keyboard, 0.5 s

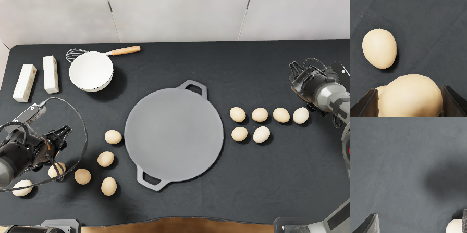R 366 778 401, 37 86 37, 47 17 -87, 65. L -347 770 224, -20 95 24, 72 -3 70, 49. Camera 866, -2 92 38, 100 2 0

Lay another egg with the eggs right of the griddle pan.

R> x1 L> d146 r3 w12 k6 e36 j4 x6
